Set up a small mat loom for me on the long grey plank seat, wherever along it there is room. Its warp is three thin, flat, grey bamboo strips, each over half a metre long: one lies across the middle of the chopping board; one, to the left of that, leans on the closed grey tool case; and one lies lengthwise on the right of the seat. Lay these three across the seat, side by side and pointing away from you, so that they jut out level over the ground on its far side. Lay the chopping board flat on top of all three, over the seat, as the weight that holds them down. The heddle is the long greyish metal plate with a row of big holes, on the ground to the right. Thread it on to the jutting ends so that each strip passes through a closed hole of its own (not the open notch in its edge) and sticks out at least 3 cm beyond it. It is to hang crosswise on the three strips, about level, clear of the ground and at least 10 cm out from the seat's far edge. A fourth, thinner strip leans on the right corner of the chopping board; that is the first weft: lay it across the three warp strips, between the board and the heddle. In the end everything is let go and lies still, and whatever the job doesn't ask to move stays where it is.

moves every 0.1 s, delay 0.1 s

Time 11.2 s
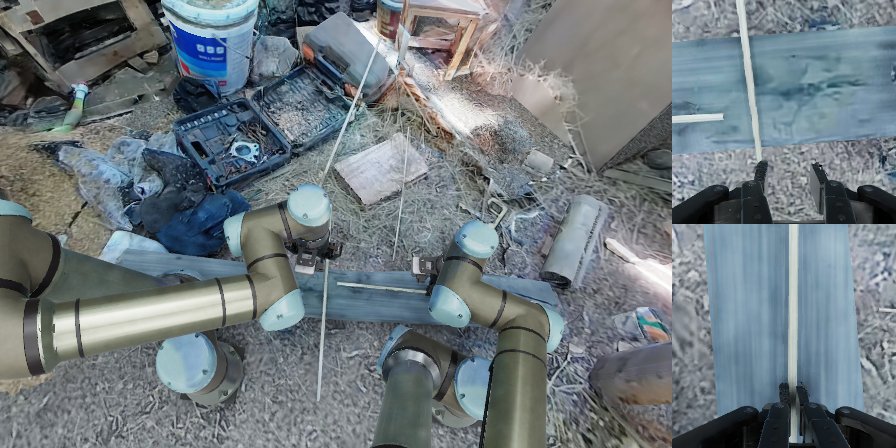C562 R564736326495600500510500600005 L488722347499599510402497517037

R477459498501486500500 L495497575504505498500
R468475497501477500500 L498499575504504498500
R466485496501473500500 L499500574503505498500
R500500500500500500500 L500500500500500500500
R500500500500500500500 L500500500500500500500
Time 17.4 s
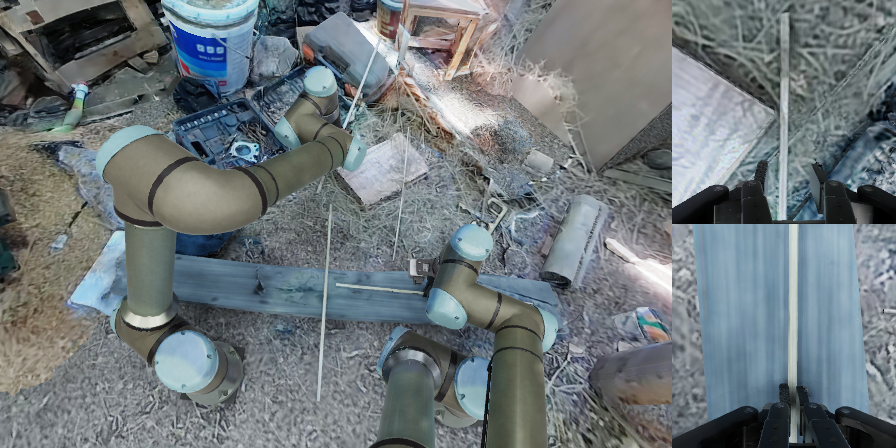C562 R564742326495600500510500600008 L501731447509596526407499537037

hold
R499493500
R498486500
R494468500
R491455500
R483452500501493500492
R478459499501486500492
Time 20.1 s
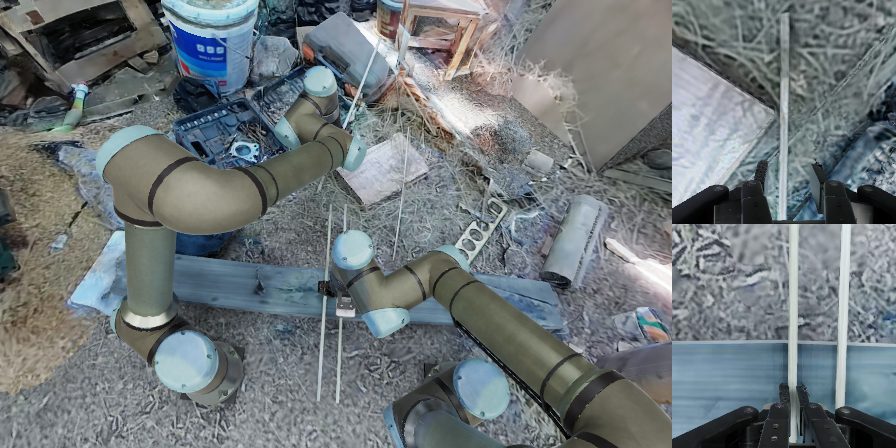C562 R506738322495600501400495506008 L501731447509596526407499537037

hold
hold
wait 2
R500500499500500500514
R500500500500500500514
R500500500500500500514
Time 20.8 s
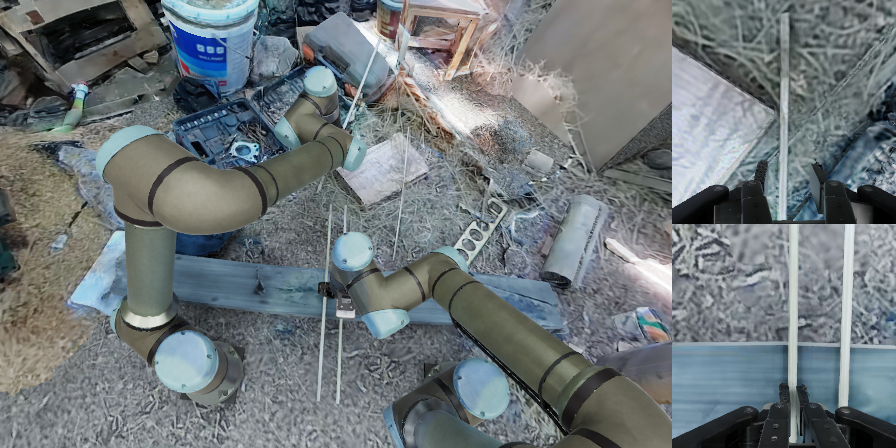C562 R506739322495600501400495506012 L501731447509596526407499537037

R500500500500500500506
hold
hold
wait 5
R500493500
R500486500
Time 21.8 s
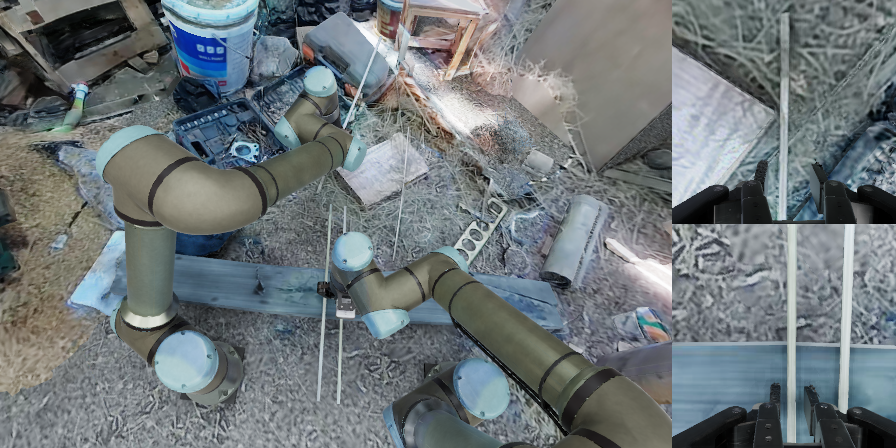C562 R506739322495600500400495506022 L501731447509596526407499537037

R503470505500500500511
R506460510501500500511
R520466531501501500511
R531482548502502499500
R542495563502503499500
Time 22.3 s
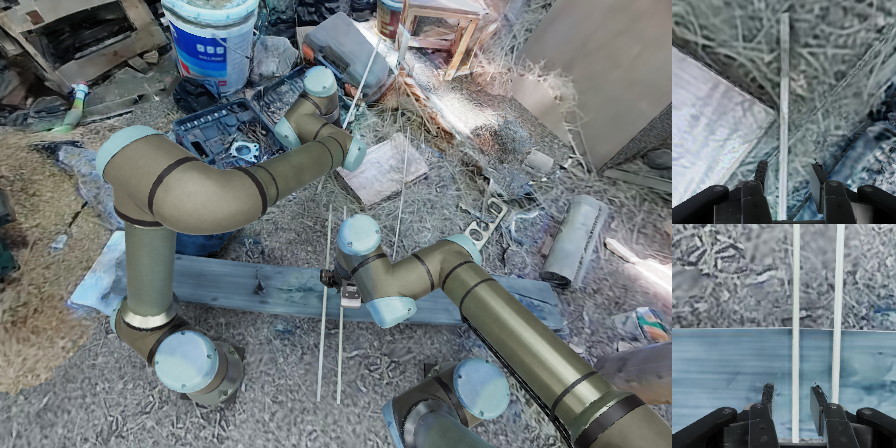C562 R510727327495600501400495507033 L501731447509596526407499537037

R542497564503503498500
R544497566502504499500
R543498565502504499500
R543502565502504499500
R541507563503503499500
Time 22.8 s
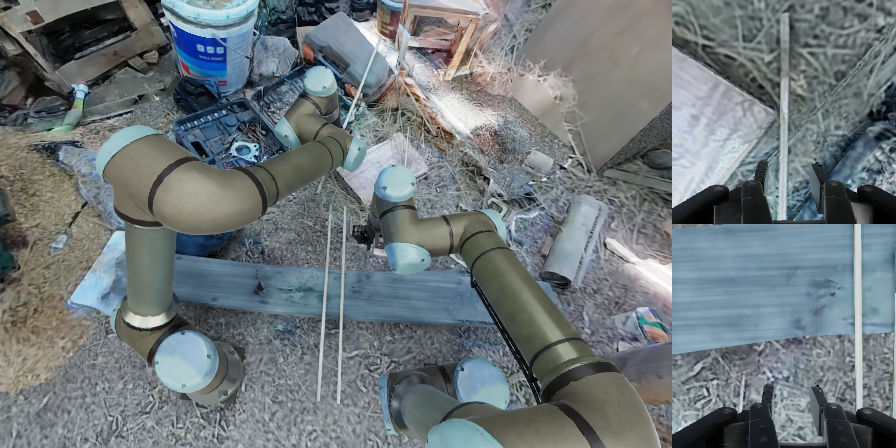C562 R530726355498600504401497512033 L501731447509596526407499537037

R539516562503503498500
R538523560502503499500
R532529553502503499500
R529530547502503499500
R518523533
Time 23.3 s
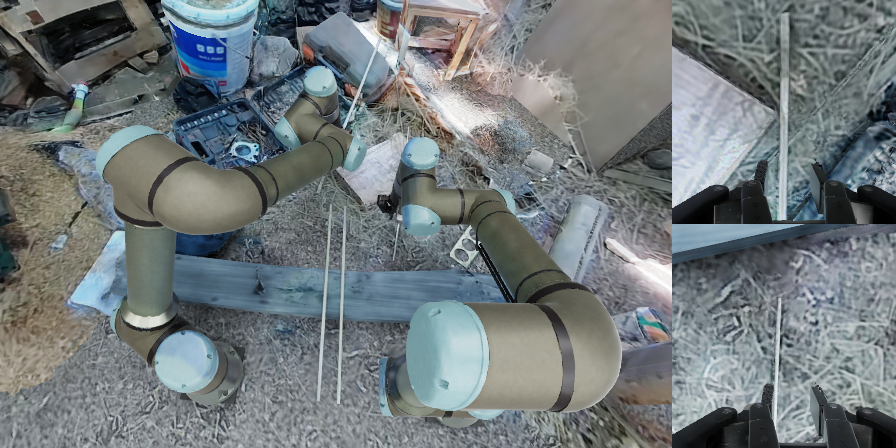C562 R547734381500600508401499517033 L501731447509596526407499537037

R513516523
R505507510
R503503505
R501500502
hold
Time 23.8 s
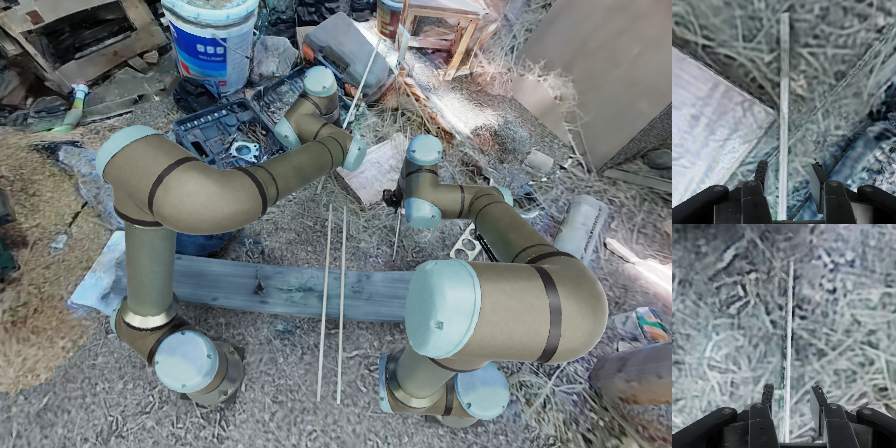C562 R552740388501600509402499518033 L501731447509596526407499537037

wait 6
R500504505 L502503505
R501508509 L504506510
R504518520500501500500 L509514522
R505524527 L513519529
R505526526 L512521528
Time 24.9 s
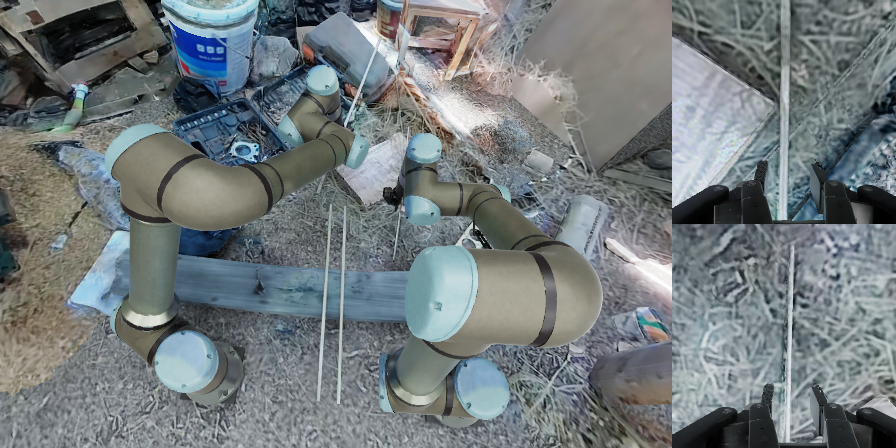C562 R553744393501600509402499518033 L503734452509596526407499537037

R503523518 L509519521
R502519509 L504517512
R501518505 L504517509
R500516502 L502515505
R500516500 L502514504
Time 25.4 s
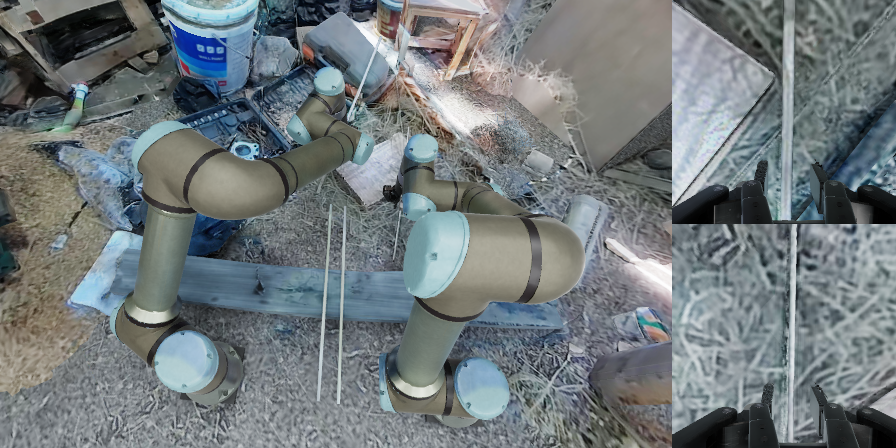C562 R554753400501600509402499519033 L506742459509596526407499537037

R500510500 L501508502
R500505499 L500504501
hold
hold
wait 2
R500500499500501500467 L501500500500500500463
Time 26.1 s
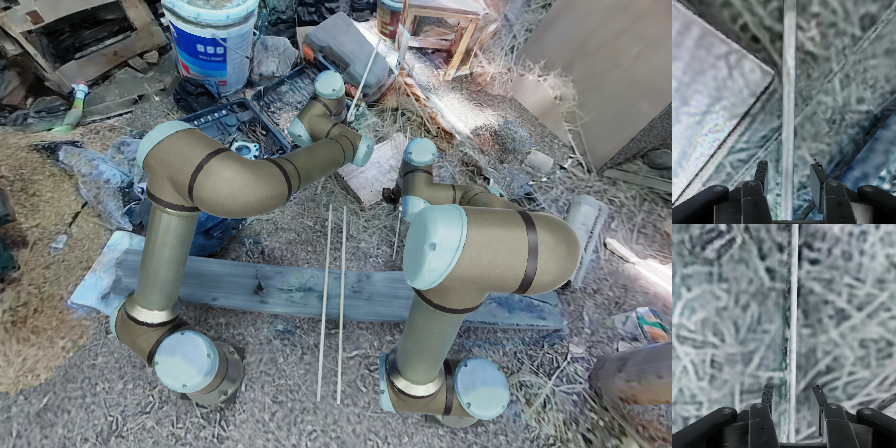C562 R554756400501600509402499519033 L506745460509596526407499537037

R500500499500501500467 L501500500501500500463
R500500499500501500467 L500500500500500500464
R500499500500500500483 L500500500500500500480
R500499500500500500495 L501499500500500500490
R500499500500500500495 L500500500500500500490
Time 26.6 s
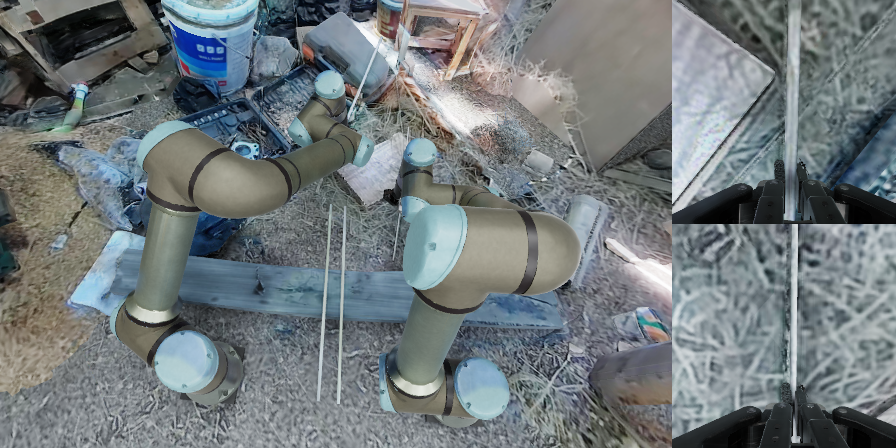C562 R554757400501600509402499519005 L507745460509596526407499537010

R500500501500500500495 L500500500500500500490
hold
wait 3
L499493498
L498487495
L496470487
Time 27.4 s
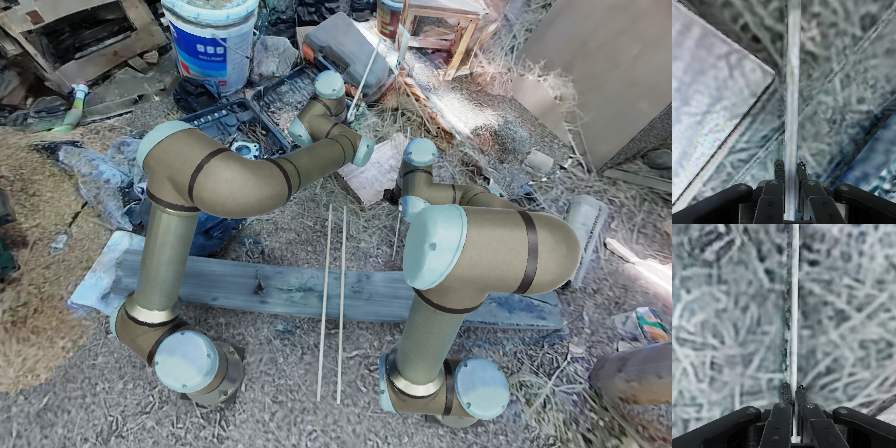C562 R554757400501600509402499519005 L506744460509596526407499537010

L494459480499499500490
L488458461496494502490
L483467447492489503490
R500493500 L480478433490486504490
R500486500 L480482430489486504490
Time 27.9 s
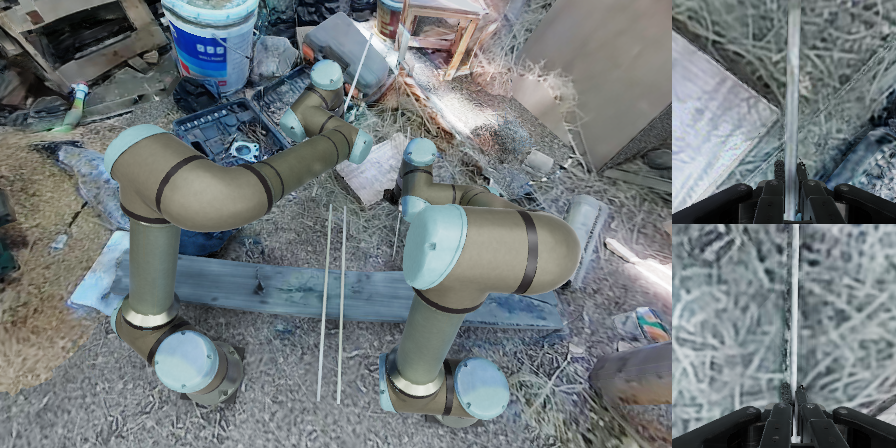C562 R554757400501600509402499519005 L501729445505598520404499529010

R500466500 L483489426490488503490
R500453500 L485492426492490503490
R500435501 L488498425494493502490
R500429501 L490502424496495502490
R495435496501494500495 L492505424497497501490
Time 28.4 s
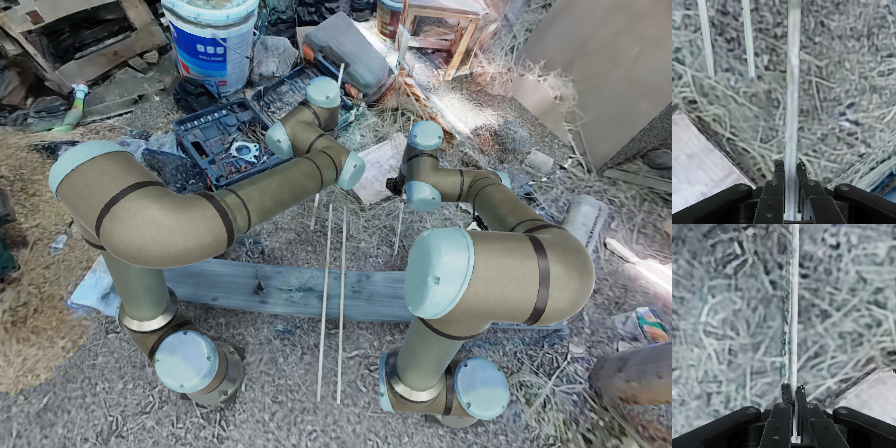C562 R554739400501600508402499519005 L493726412497600507401497513010

R491449490501488500495 L493505424498497500490
R483472481500478499495 L494505424498497500490
R479484478500472499495 L493506424498497501490
R474497472500466499495 L494506424498497501490
R472499469500463500495 L493506424498497501490
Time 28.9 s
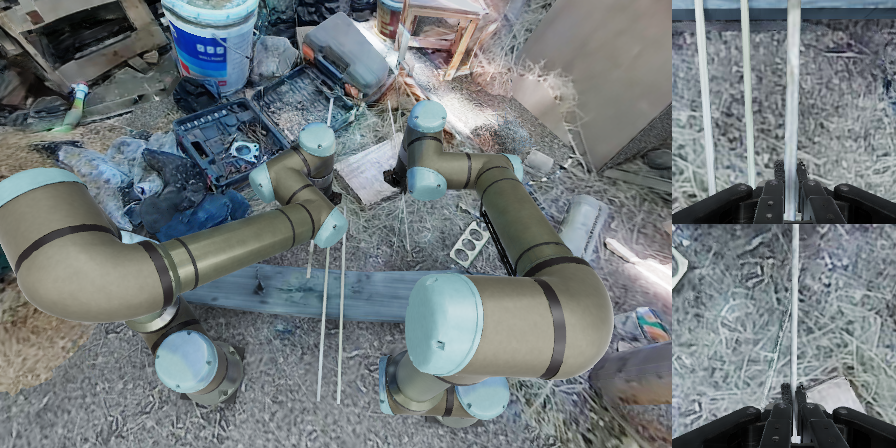C562 R547722393499600508401500487005 L489729375495600503400495508010

R471501467499462499495 L494505423498497500490
R471500468499462499495 L494505424
R471501468499462499495 L496504424
R471501468499462500495 L497503424
R471501467499462499495 L497503423
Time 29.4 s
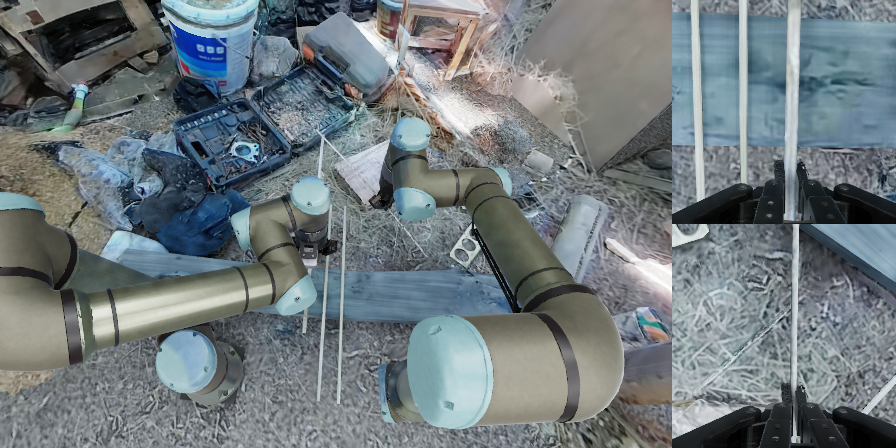C562 R535722380496600506422501438005 L486731344495600501400495506010

R472501467500462499495 L497503423
R473503468500464499495 L497503425
R475506470500466500495 L498502427
R478511474499473500495 L497505439
R481515477500477500495 L498507451
